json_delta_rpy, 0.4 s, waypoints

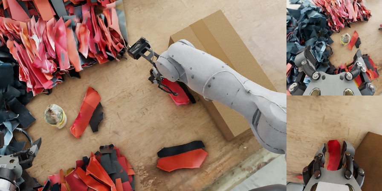R 566 -108 16, 23 12 -97, 43 -90 -1, 52. L 459 345 213, 78 -22 -59, -27 -96 -1, 121. Camera 233 65 1119, 24 -9 -97, -34 -94 0

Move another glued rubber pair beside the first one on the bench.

{"right": {"position": {"x": -1.6, "y": 2.1, "z": 9.3}, "rotation": {"roll": 0.1, "pitch": -0.2, "yaw": 0.5}, "grip": 0.44}, "left": {"position": {"x": 1.2, "y": -7.0, "z": -2.1}, "rotation": {"roll": 0.9, "pitch": 1.5, "yaw": -0.9}}}
